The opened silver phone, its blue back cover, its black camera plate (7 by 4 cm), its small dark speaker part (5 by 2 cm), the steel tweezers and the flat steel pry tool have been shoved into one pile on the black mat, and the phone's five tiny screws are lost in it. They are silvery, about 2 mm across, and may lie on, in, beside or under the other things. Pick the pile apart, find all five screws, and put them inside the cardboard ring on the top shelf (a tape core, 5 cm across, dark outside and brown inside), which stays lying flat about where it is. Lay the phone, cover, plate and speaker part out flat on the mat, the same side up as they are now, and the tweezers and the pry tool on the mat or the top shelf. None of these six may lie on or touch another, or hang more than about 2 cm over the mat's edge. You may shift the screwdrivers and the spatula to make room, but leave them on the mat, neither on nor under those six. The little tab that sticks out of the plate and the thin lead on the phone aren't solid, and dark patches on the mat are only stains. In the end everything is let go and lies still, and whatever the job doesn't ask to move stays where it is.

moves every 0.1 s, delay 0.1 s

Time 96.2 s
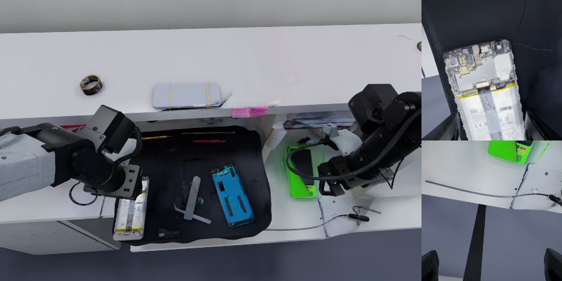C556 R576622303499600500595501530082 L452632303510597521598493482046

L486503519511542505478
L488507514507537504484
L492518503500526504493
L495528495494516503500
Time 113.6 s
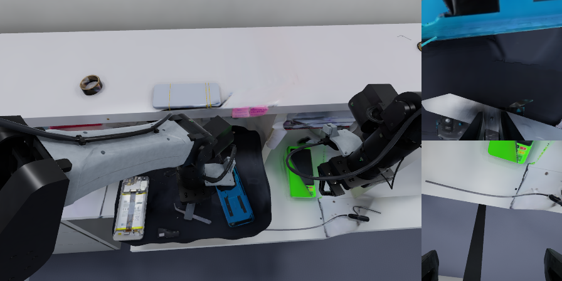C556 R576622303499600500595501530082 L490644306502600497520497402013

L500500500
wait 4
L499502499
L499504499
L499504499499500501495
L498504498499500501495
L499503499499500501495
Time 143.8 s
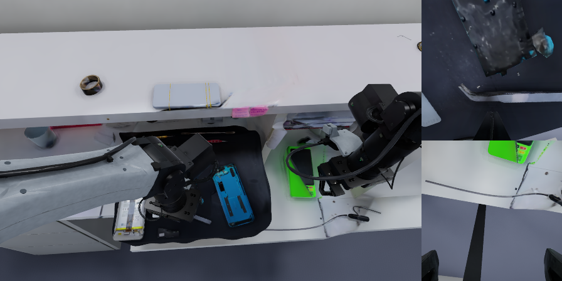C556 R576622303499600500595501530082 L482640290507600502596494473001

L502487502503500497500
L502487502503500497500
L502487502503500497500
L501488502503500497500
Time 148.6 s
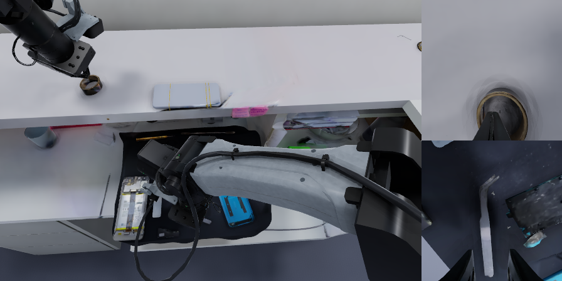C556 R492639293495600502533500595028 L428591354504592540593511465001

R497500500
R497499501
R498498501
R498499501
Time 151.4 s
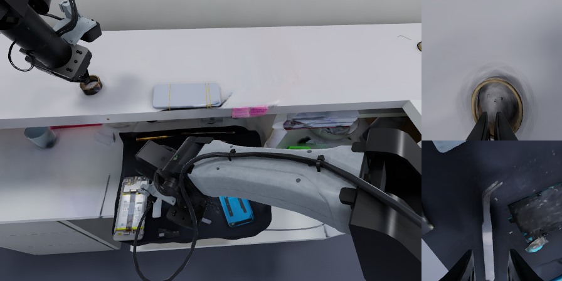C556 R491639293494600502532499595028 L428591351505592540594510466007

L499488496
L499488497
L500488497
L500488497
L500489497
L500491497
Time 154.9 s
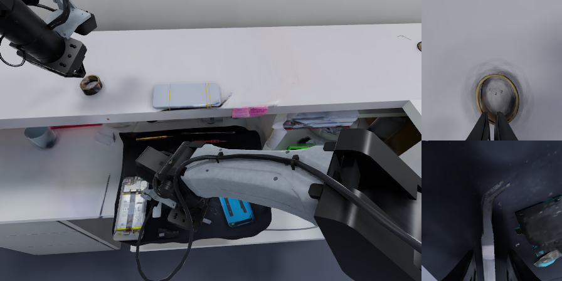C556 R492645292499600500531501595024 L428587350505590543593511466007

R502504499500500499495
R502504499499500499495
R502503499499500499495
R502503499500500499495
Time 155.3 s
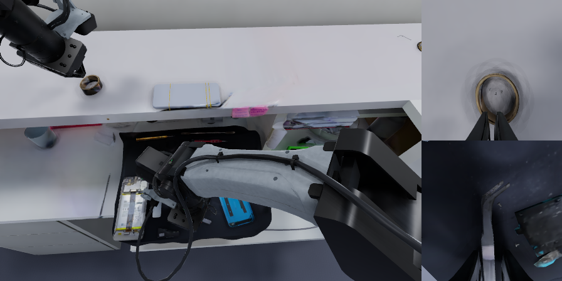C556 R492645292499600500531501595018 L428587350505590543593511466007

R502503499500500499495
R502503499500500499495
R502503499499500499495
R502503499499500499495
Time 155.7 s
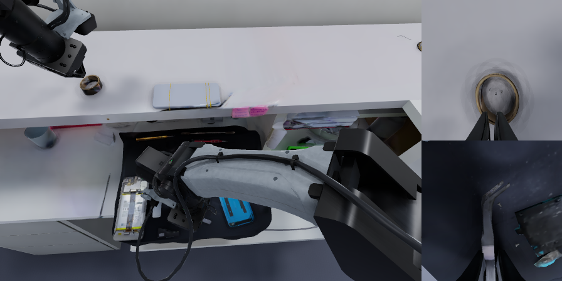C556 R492645292499600500531501595010 L428587350505590543593511466007

R502503499500500499495
R502503499500500499495
R502503499500500499495
R502503499500500499495
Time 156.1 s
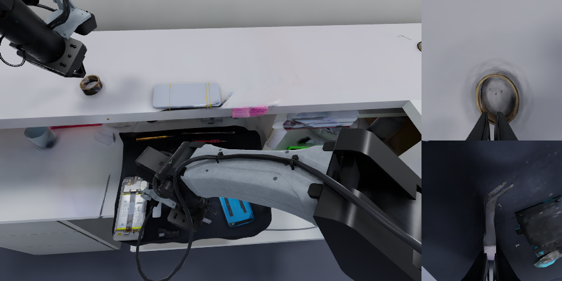C556 R492645292499600499531501595007 L428587350505590543593511466007

R502503499499500499508
R499492501501500502500
R496482502503500504500
R494476503504500506500
R492469504505500508500
R492467504505500509500
R492465505505500509500
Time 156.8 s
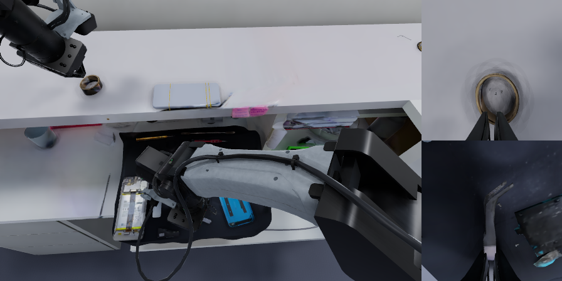C556 R492644292499600500531501595008 L428587350505590543593511466007

R493469504504500508500
R495474503504500506500
R495476503503500506500
R495476503503500506500
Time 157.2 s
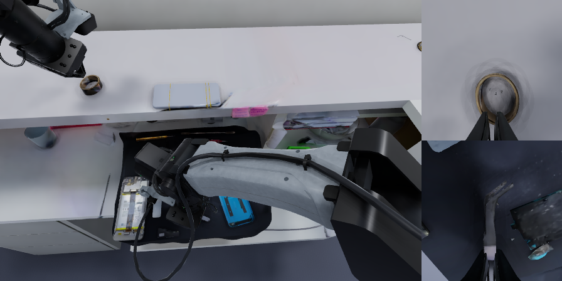C556 R491642293496600501531500595008 L428587350505590543593511466007

R495476503503500506500
R495476503503500506500
R496479502503500505500
R498486501502500503500
R500494500
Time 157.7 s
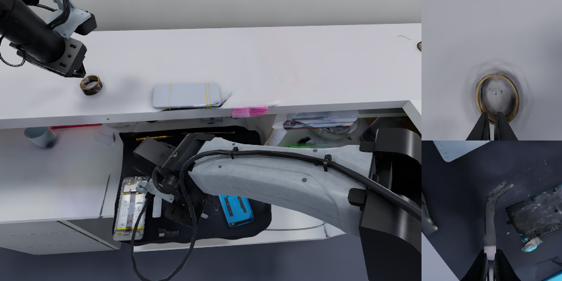C556 R490637294492600504531499595008 L428587350505590543593511466007

hold
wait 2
R509500491501491500500
R518500482502481500500
R517507482501483498500
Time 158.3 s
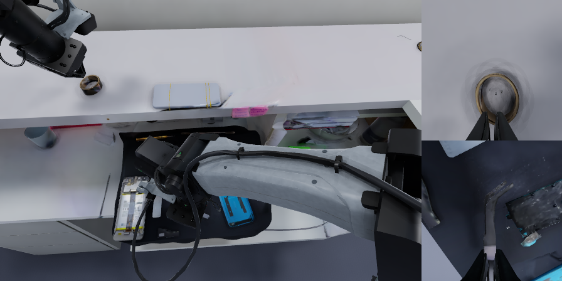C556 R492636292492600504528499596008 L428587350505590543593511466007

R510515489499488496500
R505520495498493495500
R506523496497496494500
R506523497498497494500
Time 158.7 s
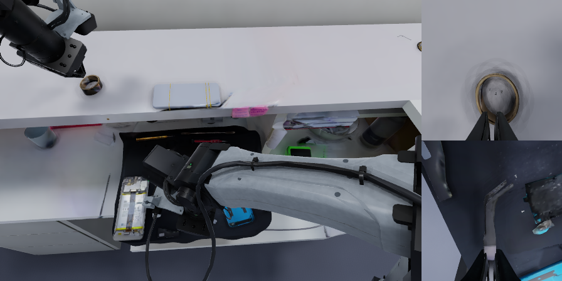C556 R494636289492600503517498599008 L428587350505590543593511466007

R505520497498498495500
R504517497498499496500
R503515497498499497500
R503515498498499497500
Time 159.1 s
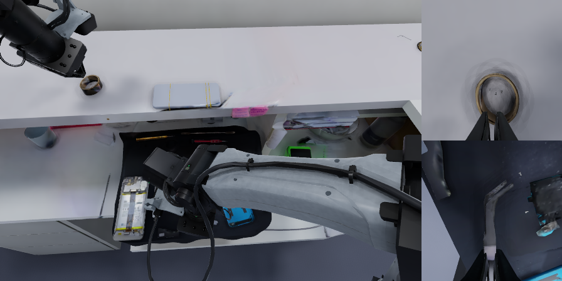C556 R495638289493600502516499599008 L428587350505590543593511466007

R503515498499499497500
R504513497499499497500
R503508498
R500503499
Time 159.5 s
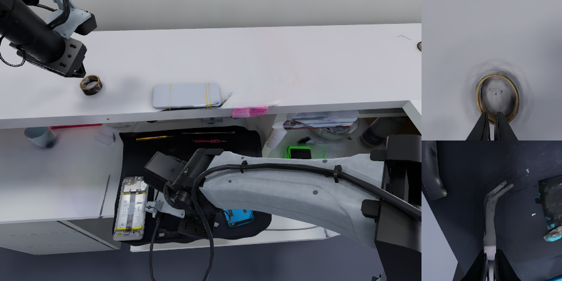C556 R496641288496600501516500599008 L428587350505590543593511466007

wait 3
R501503500499500499500
R502507499498500498500
R502508499498500497500
R502506500
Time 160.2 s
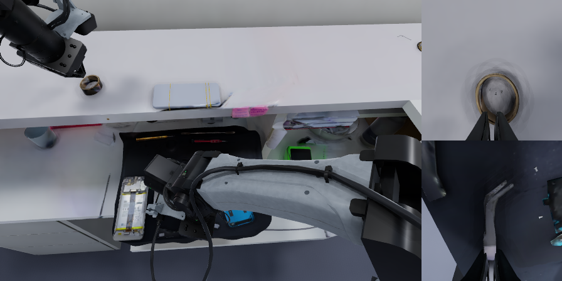C556 R496643287498600500515500599008 L428587350505590543593511466007

R500502501
R499499501
R499499501500500500514
R499499501500500500511
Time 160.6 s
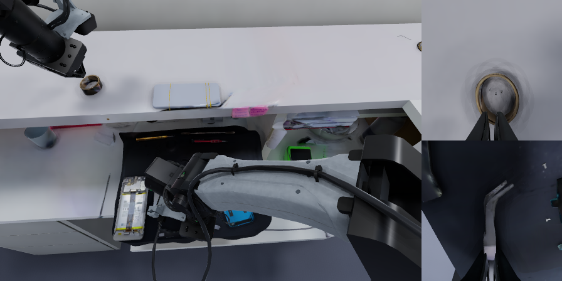C556 R497645287499600499515501599011 L428587350505590543593511466007

R499499501500500500505
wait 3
R499499502
R499499502
R499499502
R499499502
R499499501
hold
hold
R496488502502500503500 L505499470497503500500
R493477504504500506500 L509499441494507501500
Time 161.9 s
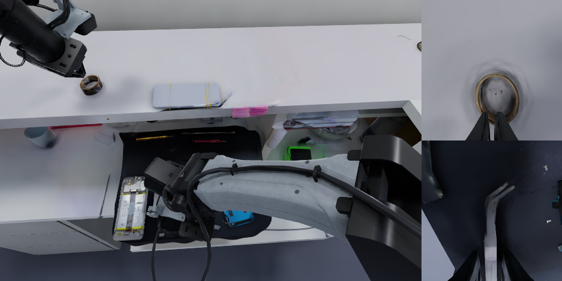C556 R497645287499600499515501599019 L428587349505591542593511465007

R504464507503505506500 L514497420493510501500
R517452508503509506500 L520488415496512500500
R530457511503514506500 L532503424496513500506
R540473512503518504500 L540525435494513500506
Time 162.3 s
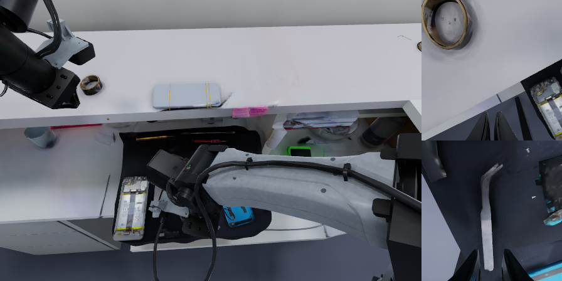C556 R499637289497600501518500598019 L432588326507594533590508457009

R558489509500523500500 L550549448491512500500
R568495508499526499500 L554560457491510500500
R577488510500529500500 L557562462491508501500
R580481511500531500500 L556559465492506501500
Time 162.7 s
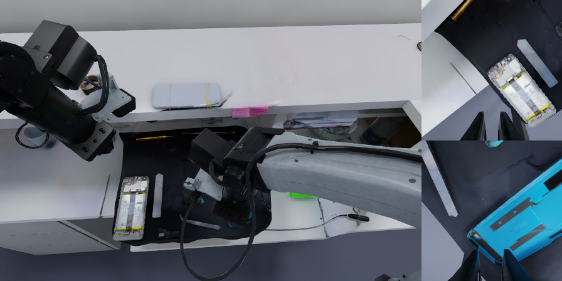C556 R518633293497600501540500592019 L450603310512597523581504441013

R582480511500532500500 L556558473492505502505
R582483511500532500500 L555562477490504504505
R577487508500529500500 L555563479490504505500
R571488506500526500500 L555561480491504505500
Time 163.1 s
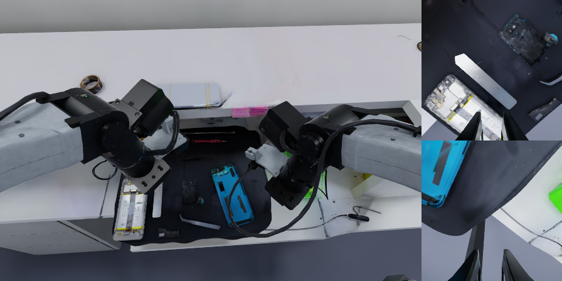C556 R546627300498600501571500570019 L472622303513598513573499432017

R561490504500521500500 L533548485493501505500
R554492502500517500500 L513532492495498505500
R544493501500513500500 L502516500498497503500
R538492502501511500500 L500512502499497502500
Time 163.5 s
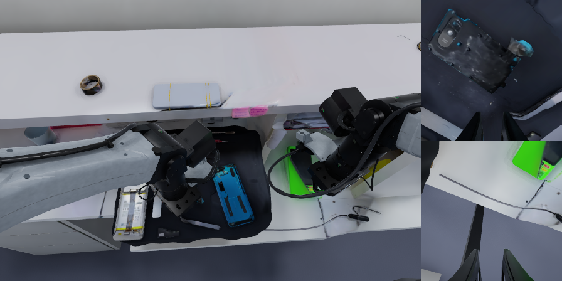C556 R568624303499600500588501548019 L482638297506600502570497429017

R523493502502506501500 L500508503
R510493502503502501500 L500505503500498501500
R502494501 L501502503
R501494501 L501501503
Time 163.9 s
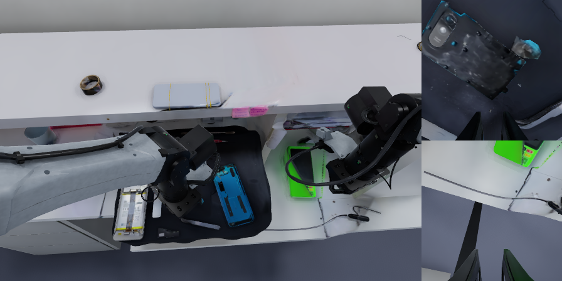C556 R576624303499600498591502541019 L481641296504600500571497430017

R501494501 L501499503
R501494501 L501499503
R501494501 L502499503
R501495501 L502499503
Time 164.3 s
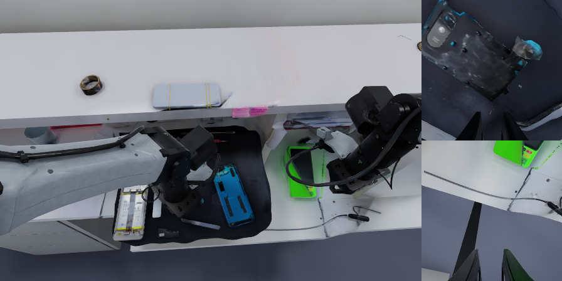C556 R576623303499600499591501542019 L481642296504600500571497430017

R500497501 L501499504
L500499503
hold
hold
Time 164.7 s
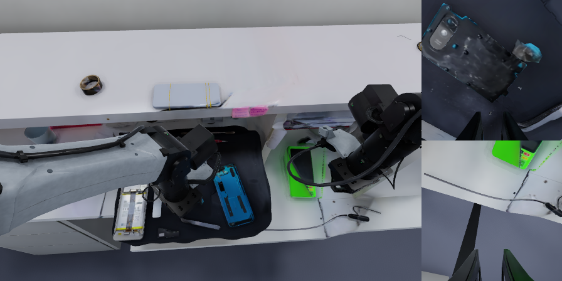C556 R576622304499600501591501542019 L482641297504600500572497430017

hold
L499503500500500501496
L497505499499500503500
L495506499499500503500
L495507499499500503500
L495507497498500503500
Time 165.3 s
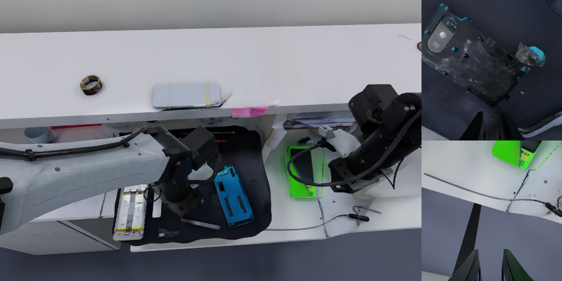C556 R576622304499600501591501542019 L482643297503600500572497431014

L495507497498500503500
L495507497498500503500
L495507497498500503500
L495506497499500503500
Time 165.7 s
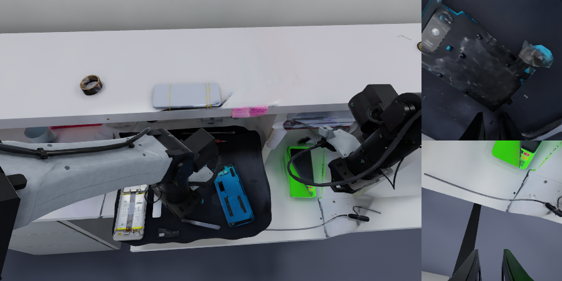C556 R576622304499600501591501542019 L481645296502600498572497431014

L495508496498500503500
L500500500500500500500
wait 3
L500501499
L499502499
L499502499499500501495
L499502499499500501495
L499502499499500501495
L498502498499500501495
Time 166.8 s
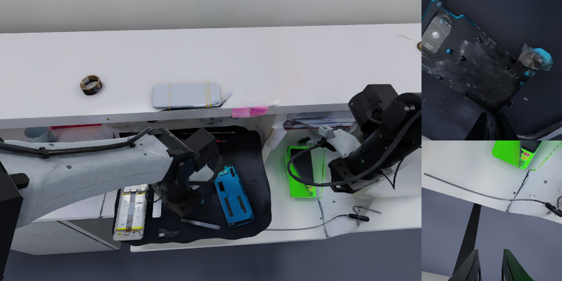C556 R576622304499600501591501542019 L482645297502600498572497431007

L498502498499500501495
L498502498
L498502498
L498502498
L501492501502500498508
L503482503504500496500
L505474505506500494500
L506467506508500493500
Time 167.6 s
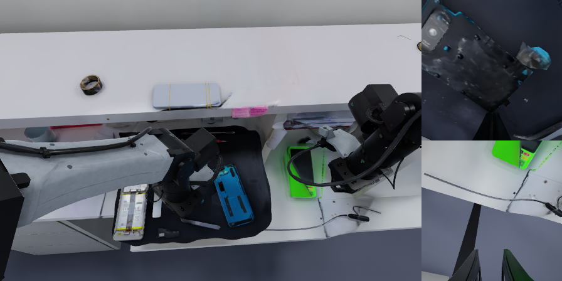C556 R576622304499600501591501542019 L482645297502600498572497431001

L506469506507500493500
L504476504506500495500
L502483502504500496500
L502485502503500497500
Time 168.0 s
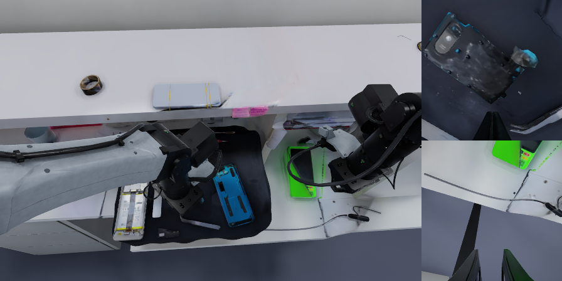C556 R576622304499600501591501542019 L483640298505600502572498431001

L501485502503500497500
L502485502503500497500
L502487501503500497500
L501492500
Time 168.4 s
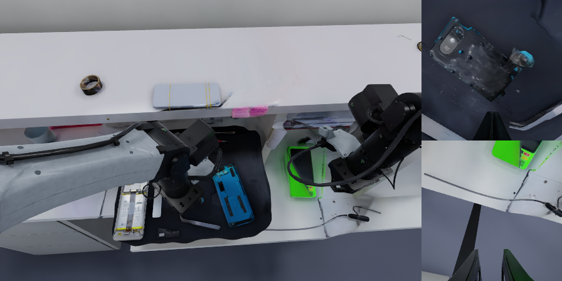C556 R576622304499600501591501542019 L483638299507600504572498431001

L499498499
L498502498
L498502498
L498502498
L498502498
L499502498
L499502498
L499502498
L499502499
hold
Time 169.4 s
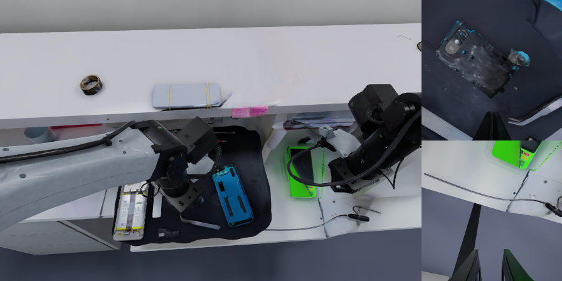C556 R576622304499600501591501542019 L483636299508600505572498431001

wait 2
L480478505503498500500
L459456511507496500500
L445437519511495499500
L442430526514496498500
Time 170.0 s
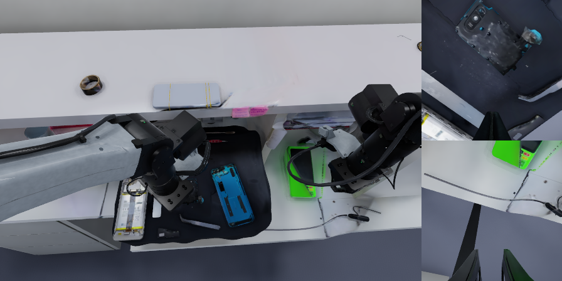C556 R576622304499600501591501542019 L476629299508599507575499434001

L441435529513498500500
L441436534513499501500
L442431543514499500500
L441427548516499500500
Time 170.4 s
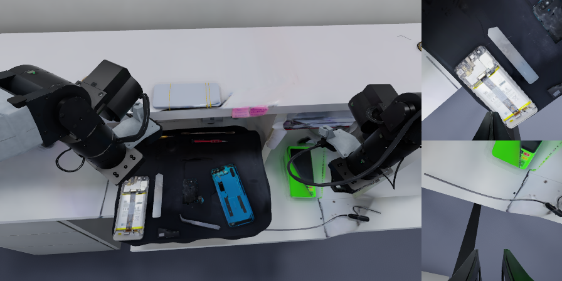C556 R576622304499600501591501542019 L454609305507598516580504441001

L446434555516500500500
L452443559515501500500
L465463568512501501500
L476483575509501500500
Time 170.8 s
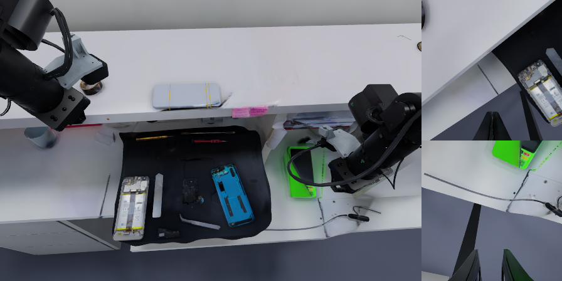C556 R576622304499600501591501542019 L435587322506594534585514448001

L484495579508500500500
L485496582509499499500
L491505559505500499500
L495516534500501499500
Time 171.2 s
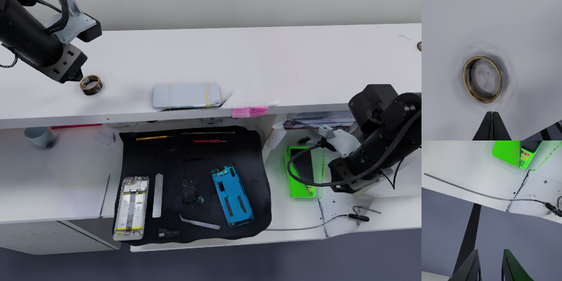C556 R576622304499600501591501542019 L429584347504591542586518452001

L500520517497502500500
L500518514497502499500
L500515513
L500514512498502499500
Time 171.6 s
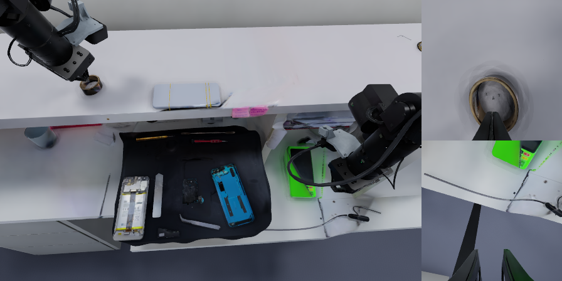C556 R576622304499600501591501542019 L429590351504592538586517452001

L500512511
L500511511
L499508510499501499514
L499506509500501499508
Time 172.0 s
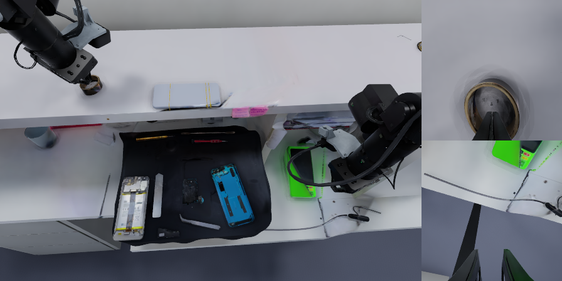C556 R576622304499600501591501542019 L429593351504593537586516451004

L500506510
L499505509
L499505509
L499503508
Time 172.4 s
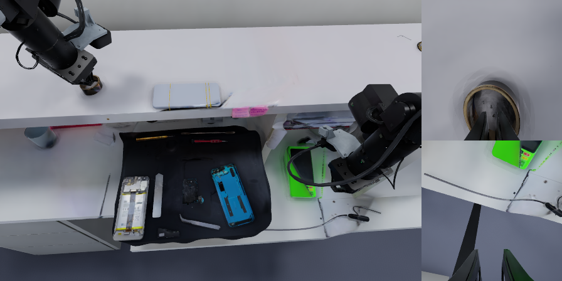C556 R576622304499600501591501542019 L429594352504593536586515451009

L499500506
L500488502504501500500
L500478498506501500500
L498474493506500500500
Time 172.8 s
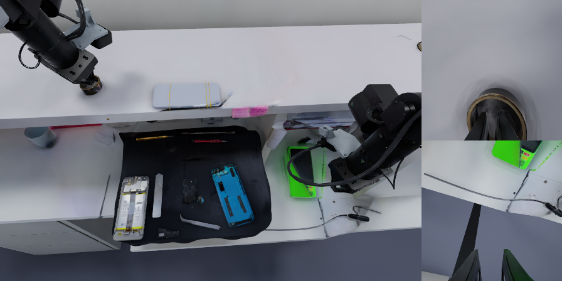C556 R576622304499600501591501542019 L429594353505593536585515450009

L495469488508500499500
L496470488507500499500
L497475488505500500500
L499487490
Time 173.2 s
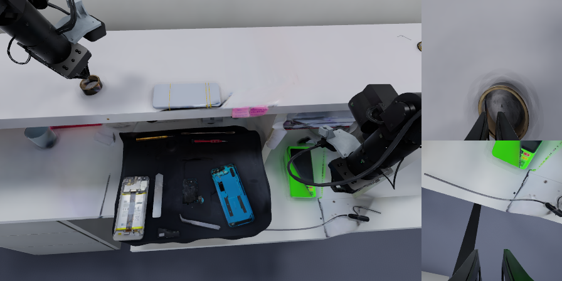C556 R576622304499600501591501542019 L427589353505591541586517451009

L500494491
L500494491
L500494491
L500494492
L500495493
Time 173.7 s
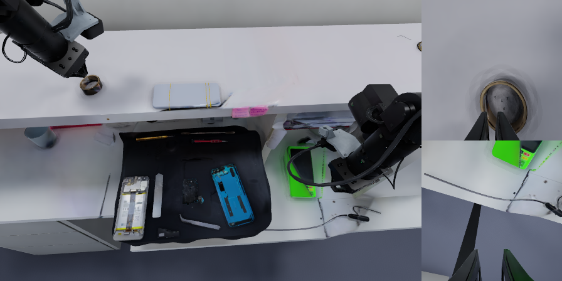C556 R576622304499600501591501542019 L427587352505591542585518451009

L500498495
L500501497
L500502499
L500502500
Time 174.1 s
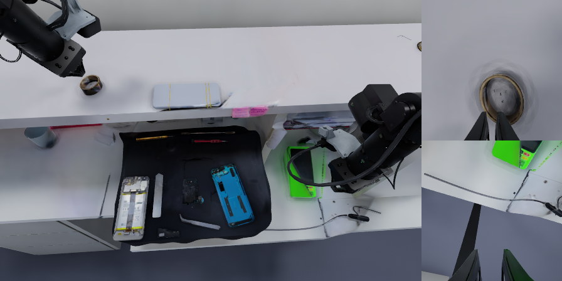C556 R576622304499600501591501542019 L427586351505590543585518451009

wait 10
L505501473497495498500
L509500446493491497500
L512495429493486496500
L516486426496484495500
L524499433495482495500
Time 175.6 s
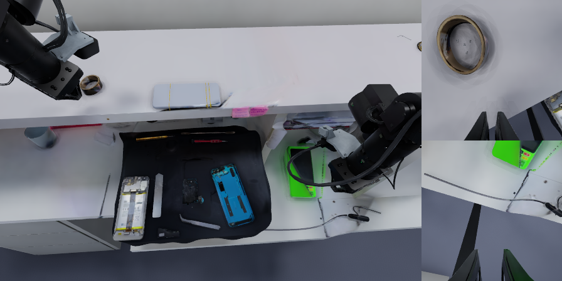C556 R576622304499600501591501542019 L430588333504594533589512456009

L531515441493481495500
L543537454491480495505
L550549463490478495506
L556553471491477495505
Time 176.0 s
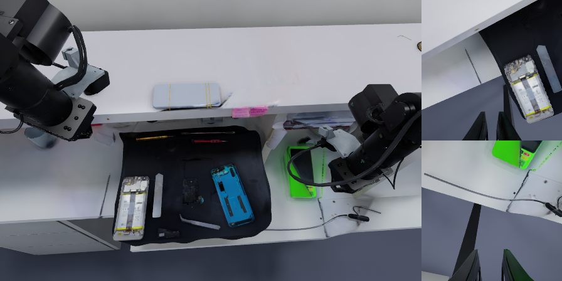C556 R576622304499600501591501542019 L442594312504597525594505467012

L557553473492476495500
L558554478492476495500
L558557481491477495500
L559556485491478495500
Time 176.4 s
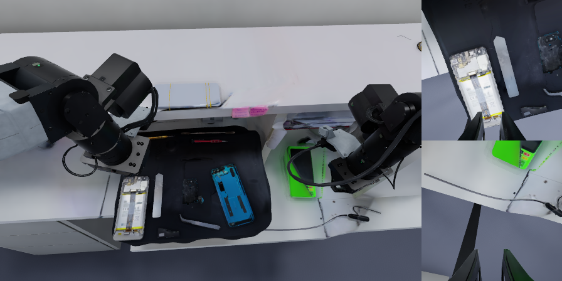C556 R576622304499600501591501542019 L463610303505598518598498482015

L561554486491479494500
L563553486490480494505
L564553486490480494505
L544542490491484497500
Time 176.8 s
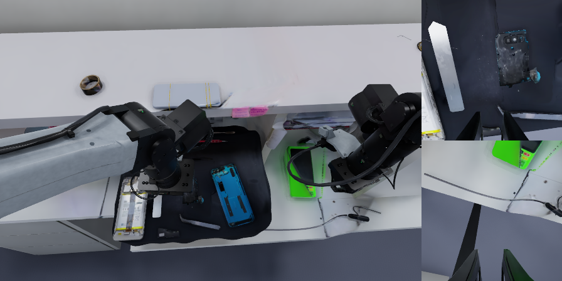C556 R576622304499600501591501542019 L482628298506599511600495498018

L525529496494489499500
L511518501496492500500
L508515504498495500500
L508512504499497499500
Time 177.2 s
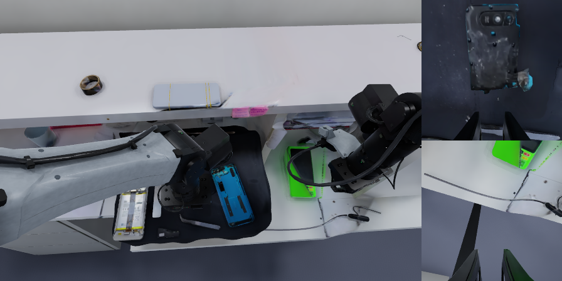C556 R576622304499600501591501542019 L488639294503600504600497507019

L508509504
L508506504
L506505503
L506505502
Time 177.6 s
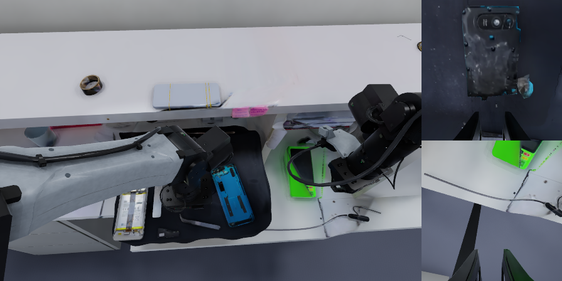C556 R576622304499600501591501542019 L489640294503600504600497508019

L506505502
L506505502
L505504502
L505501502
L505498503
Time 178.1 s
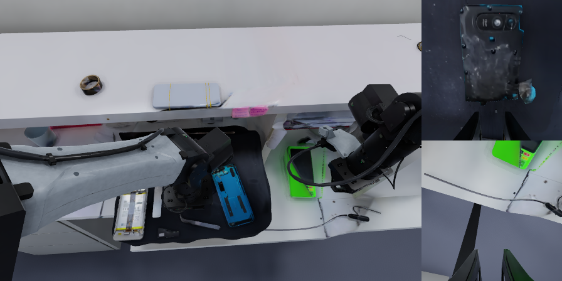C556 R576622304499600501591501542019 L489642294502600503600497510019

L504498502
L502499501
hold
hold
